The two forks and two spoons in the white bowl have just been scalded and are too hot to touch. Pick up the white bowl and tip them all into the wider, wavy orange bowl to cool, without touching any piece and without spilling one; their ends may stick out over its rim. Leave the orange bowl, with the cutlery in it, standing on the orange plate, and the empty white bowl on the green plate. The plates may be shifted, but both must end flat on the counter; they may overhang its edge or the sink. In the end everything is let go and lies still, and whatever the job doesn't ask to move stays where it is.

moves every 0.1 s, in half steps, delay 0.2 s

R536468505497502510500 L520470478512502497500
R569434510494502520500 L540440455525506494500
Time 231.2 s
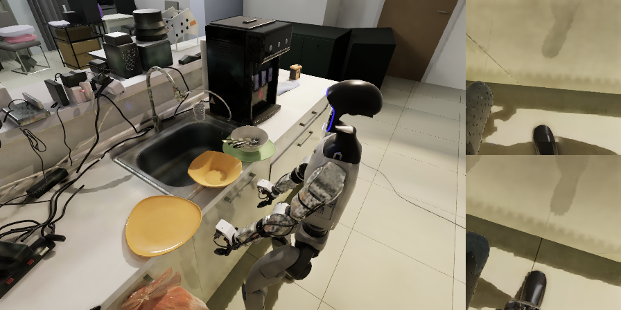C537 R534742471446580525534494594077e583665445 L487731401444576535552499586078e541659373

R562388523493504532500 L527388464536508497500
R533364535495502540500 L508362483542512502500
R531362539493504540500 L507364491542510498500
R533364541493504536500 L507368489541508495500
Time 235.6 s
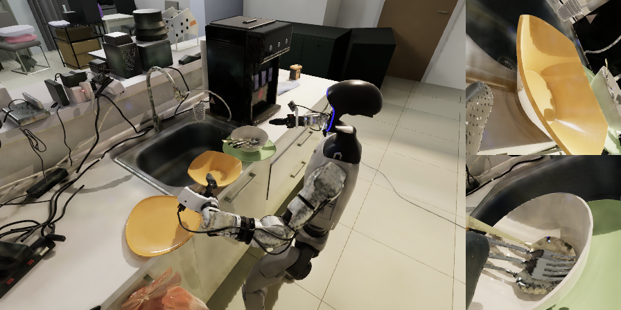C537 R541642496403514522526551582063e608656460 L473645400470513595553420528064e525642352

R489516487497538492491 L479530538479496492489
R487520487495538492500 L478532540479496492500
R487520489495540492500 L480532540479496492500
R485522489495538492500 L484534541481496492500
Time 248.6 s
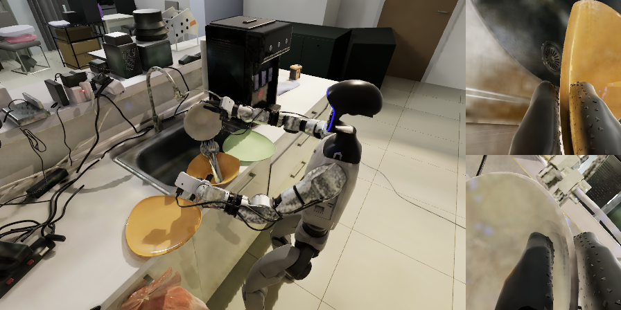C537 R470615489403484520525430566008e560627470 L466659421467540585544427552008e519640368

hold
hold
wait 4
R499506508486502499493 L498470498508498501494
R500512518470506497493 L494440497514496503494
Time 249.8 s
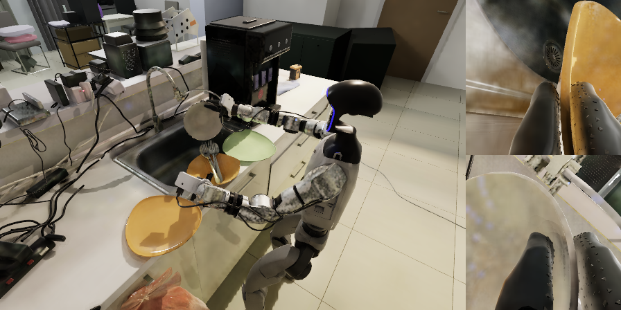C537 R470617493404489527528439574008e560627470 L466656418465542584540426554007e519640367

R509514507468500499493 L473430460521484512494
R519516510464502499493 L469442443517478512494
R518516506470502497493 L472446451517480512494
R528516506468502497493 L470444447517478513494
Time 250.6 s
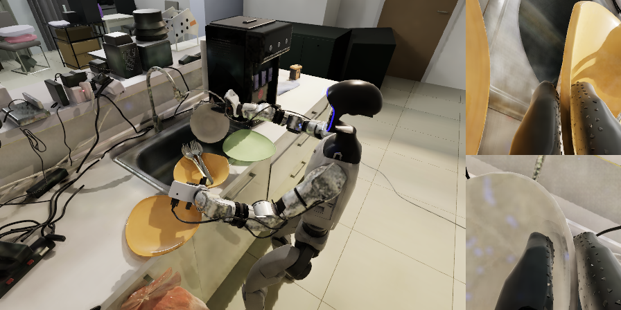C537 R479624499407506536533470590008e566629473 L458649400444536575528424558007e521642362

R552518504470502499493 L470456447513478511494
R551516496468500501493 L467452441513476513494
R558516497466500501493 L467452437513474513494
R556518501470500499493 L469454441511476513494
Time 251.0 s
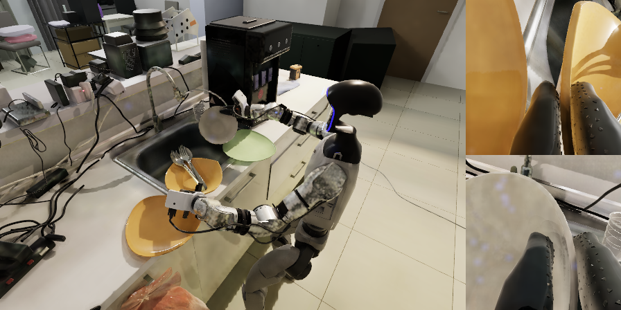C537 R487629501408513537535484592008e573632476 L456649393438536570523423560007e522642358

R554514497468500501493 L469454439511476513494
R560518497466502503493 L468454433511474513494
R556518499470502501493 L469458437511474513494
R557514495468500503493 L470460433509472513494
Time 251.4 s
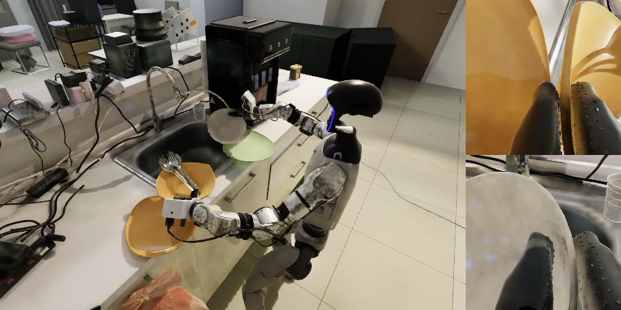C537 R498634502410521537538501592008e581635477 L452648383429536561515423563007e523642356

R562516497466500503493 L468462427507472513494
R556518497470500501493 L470462433507474513494
R553514494468500503493 L470468431507472511494
R553516492468502503493 L471472435507474511494
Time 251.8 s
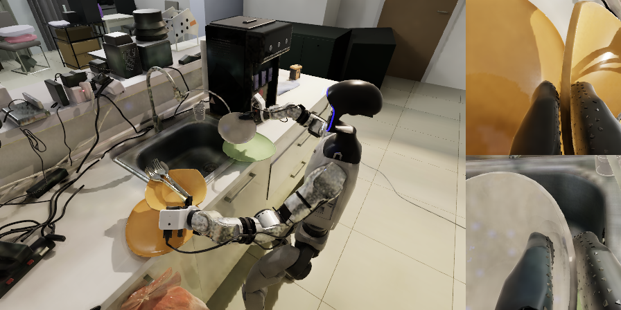C537 R510640504412531536543519588008e592637477 L448648371420536548504423564007e523641354

R553522494470502501493 L470474431505474510494
R535518491476500504493 L476480448503480512494
R523518494480500504493 L481484466505488512494
R515518491484500503493e505522488 L484484479503492512494
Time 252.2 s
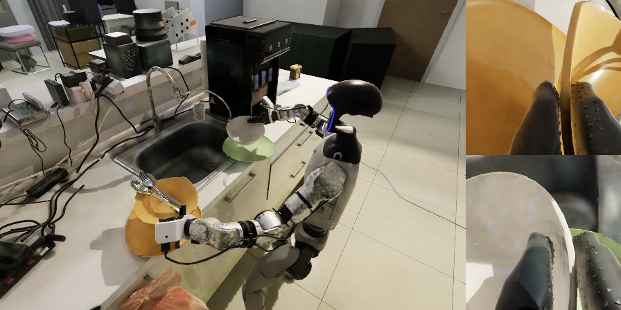C537 R519645504413537533546534582008e599639476 L445650362416538538495424565007e524640352

R511520491486498503493e501524490 L485482485503494512494
R512518495488498501493 L487478485503494512494
R514518499492500499493 L487476485505494514494
R510518497490500499493 L487476489505496512494
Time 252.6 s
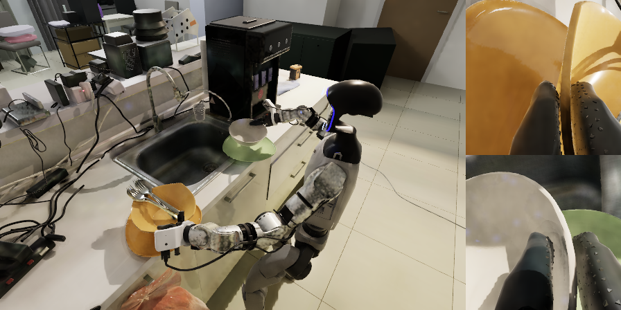C537 R521647503413538530545541579008e600641475 L445653360415539535492424565007e524641351

R508518495490500499493 L485476489505494512494
R508518495490498499493 L485476489503496512494
R507514493492498501493e497518492 L485466489503496516494
R503508492494496501493e497516494 L487464491503496514494
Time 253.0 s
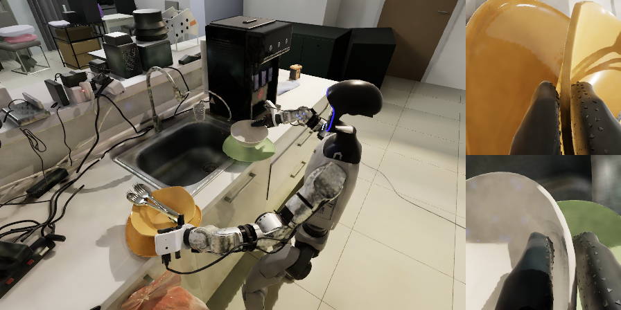C537 R523650504414541531547543577008e600643474 L445656359415541534490424565007e524641351

R503504494 L487460491505496516494
R504500498 L487460491505496516494
R502500496 L489460493505498514494
R502500496 L489460493505498514494
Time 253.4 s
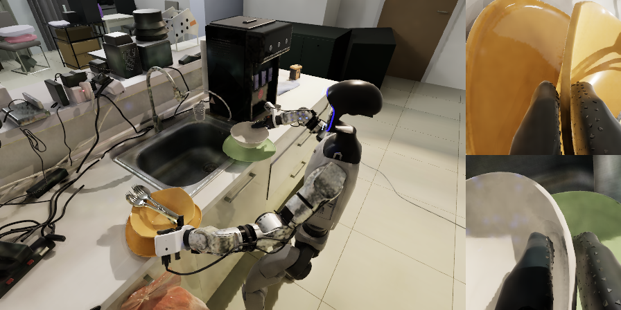C537 R523651503413541529547546576008e600644473 L445657359415541534490425565007e524641351

R502502496 L490466495505498512494
L492470497503498510494
L494480497501500508494
L498490500
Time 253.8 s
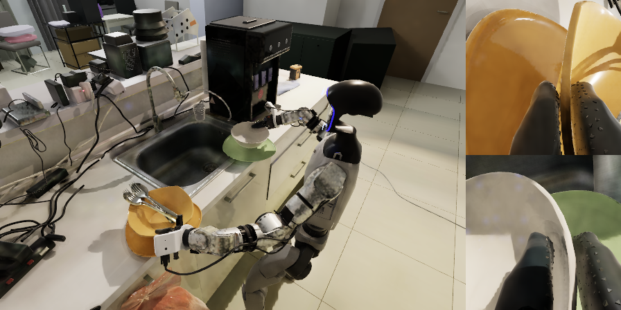C537 R523652503413541528546546576008e600644473 L443653358413536533493423564007e524641351

hold
L500504500
L500504500
L500504500
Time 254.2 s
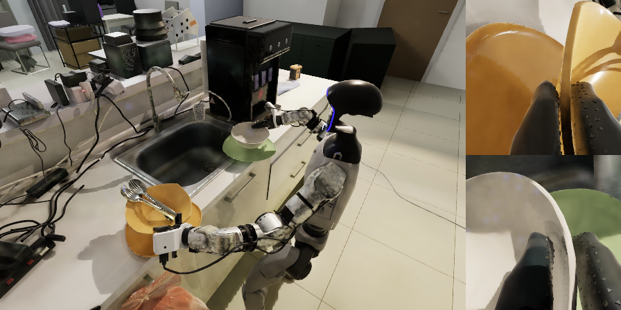C537 R523652503413541528546545576008e600644473 L443651358412533534495423563007e524641351

hold
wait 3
R500508498 L500512500500500498494
R500516498 L500522500498500496494
R498520498 L500528498
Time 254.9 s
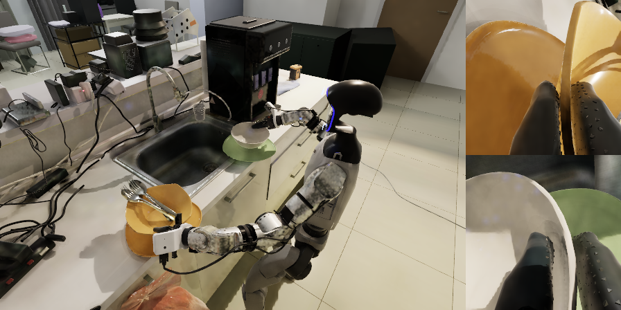C537 R523652503413541528546546576008e601644473 L443652358412534534494423563007e524640351

R498522500 L500528498
R498518498 L500524498498498496494
R500518500 L502524498497498492494
R500518500 L502526500497500490494
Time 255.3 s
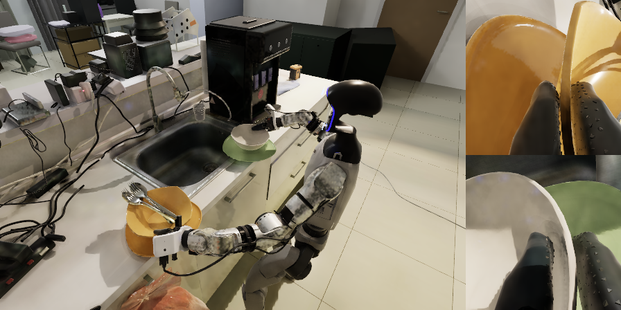C537 R523654502413540527545546576008e601646472 L443655358413535533493424564007e524640351

R500518500 L502528502495500488494
R500516500 L502520500495500490494
R500512502 L504520498495500492494
R500510502 L506520499497500492494
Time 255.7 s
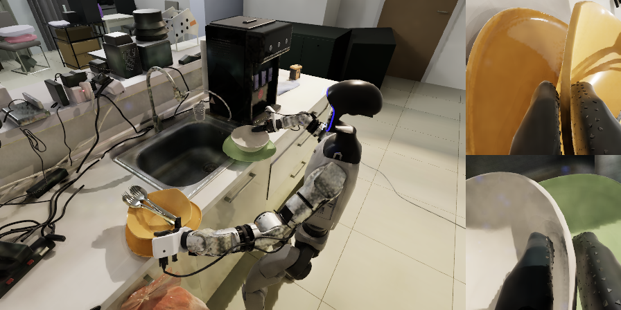C537 R523656502412540527545547576008e601646471 L442657358414539533491424565007e524640351

R500510500 L506520497497500494494
R502510500 L506520497497500494494
R502510502 L506518499497500494494
R502510502 L506518497497498492494
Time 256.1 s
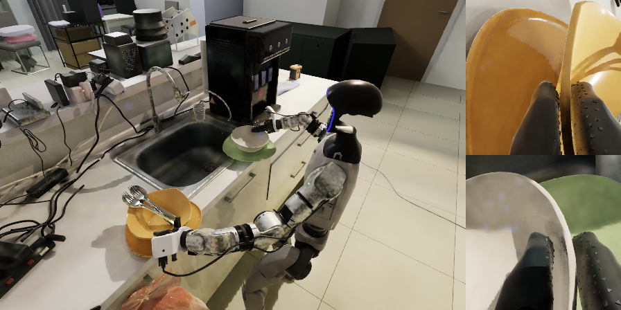C537 R523656502412539527545547576008e601647471 L442657358414539533491425565007e523639351

R502510500 L506518499497498494494
R502508500 L504516498497500494494
R502508500 L504512500
R502508500 L504512500
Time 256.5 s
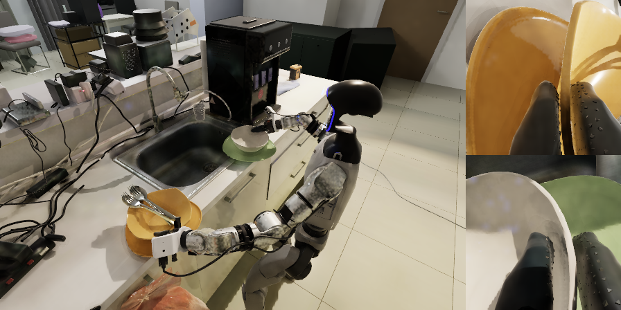C537 R523656502412539527544546577008e601647471 L442658358414540532490425566007e523639351

R502506500 L504508500
R502506500 L502506500
R502506498 L502506500
R502504500 L502506500
R502504498 L502504500
R502504500 L502504500
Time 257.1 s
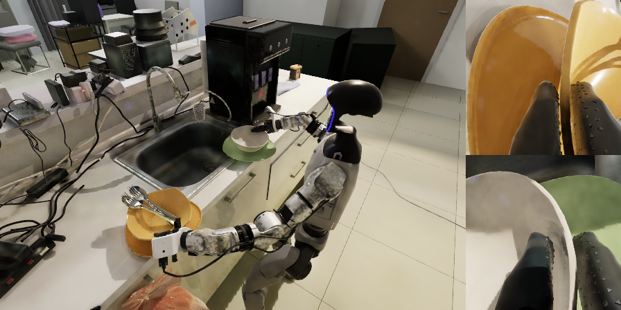C537 R523656502412539528545546576008e601647471 L442658358414540532489425565007e523639351

R500504500
R502504500
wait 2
R500502500500502500525 L500502500500500500527
R500502500500502500525 L500502500500500500527
R496492498500500504518 L500498502502500502519
R494480499501498508500 L494484503503500506500
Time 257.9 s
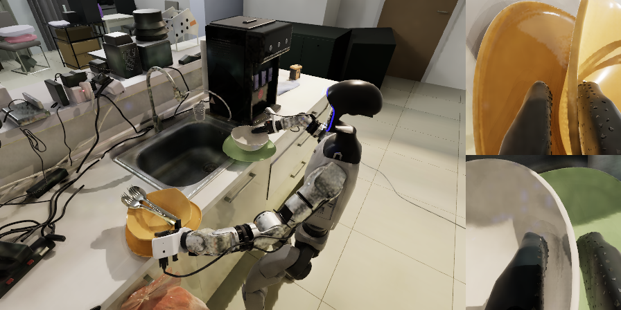C537 R524659502414542528547545576022e601647471 L443660358416544532487427567022e523639351

R494482499501498506500 L494482501503498506500
R496484502 L494484501503498506500
R496488502 L494484501503500506500
R504482502 L504486494
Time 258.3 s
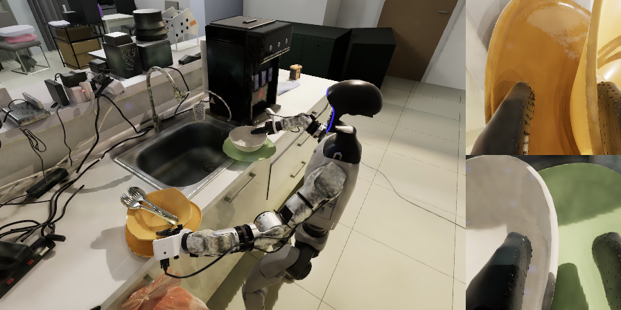C537 R523658502414542528546545576032e601647471 L443660358416543532487427567033e524640351

R512476503 L513482489
R524462504499494506500 L526470476501496506500
R532456503499488510500 L533460467503492512500
R536446503502478518500 L539450461508488525500
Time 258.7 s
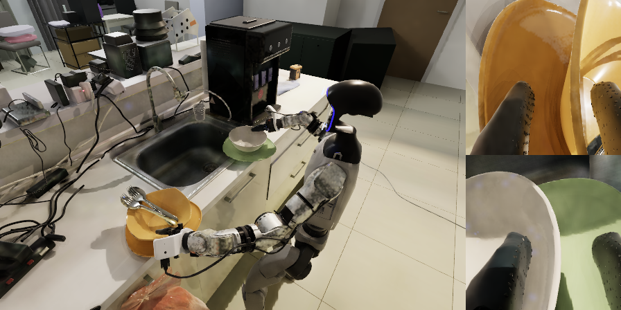C537 R525654503413540528545545577032e603645472 L445658356415542532488426566033e526642350

R538442503502474526500 L541446461509486533500
R541442510504472528530 L541446461511484537530
R543440514506472529530 L542442457511482537530
R529460513504482518517 L527456470508488527516
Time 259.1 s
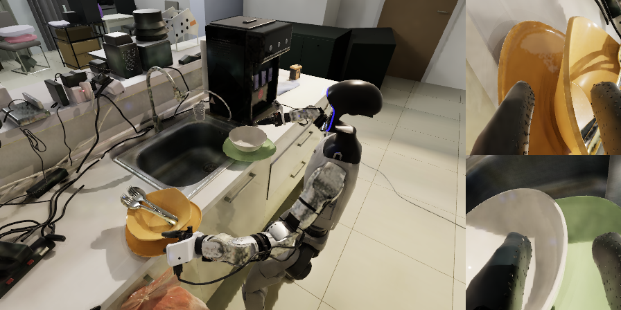C537 R530646503406529516529549582038e608641472 L451652350408529527494422562039e532648349

R515484509503494508500 L513476485503494514500
R505498506 L503492494
R505502506 L502502498
R506504504 L502504498
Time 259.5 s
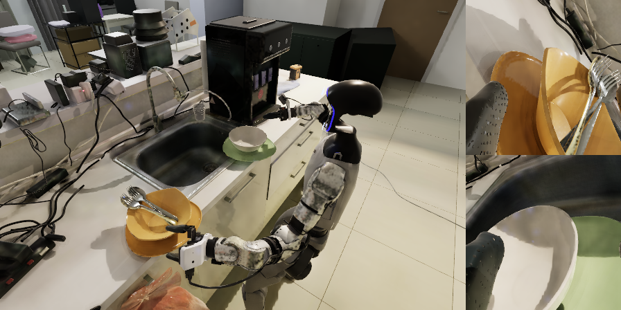C537 R534639504402518506514550586061e611638473 L455645346404514522501419559062e536652350

R503504506 L502504498
R504504504 L502504498
R502504502
hold
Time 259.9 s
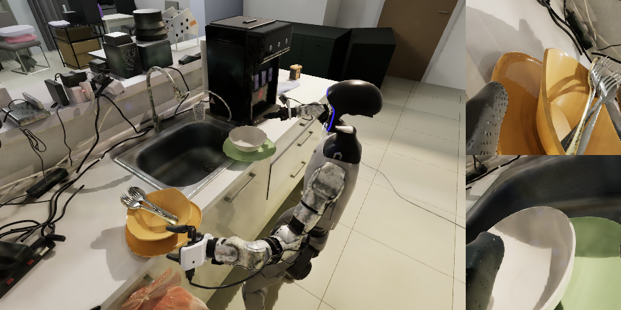C537 R535639504402518506515550586061e611638472 L455645346404514522501419559062e537652350

hold
hold
hold
hold
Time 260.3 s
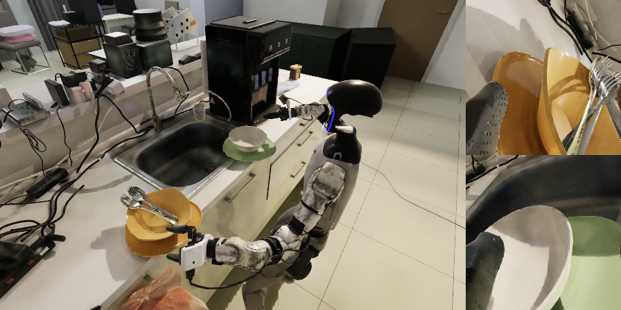C537 R535639504402518507515550585061e611638472 L456646346404515522501419559062e537652350

hold
hold
hold
hold
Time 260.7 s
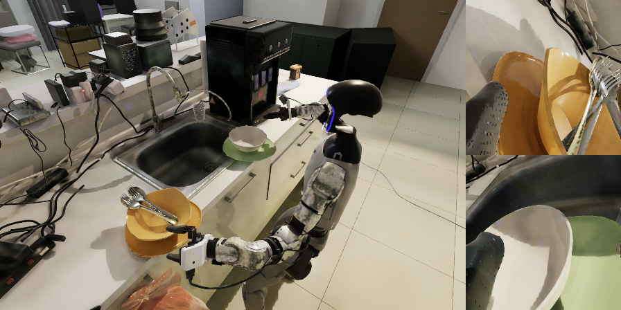C537 R535639504402519507515550586061e611638472 L456646346404515522501419559062e537652350

hold
hold
hold
hold
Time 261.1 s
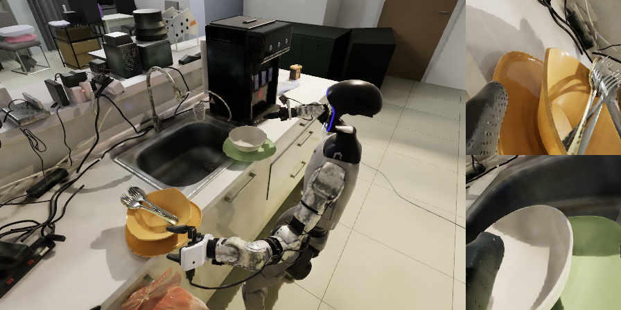C537 R535639504402519507515550586061e611638472 L456646346404515522501419559062e537652350

done
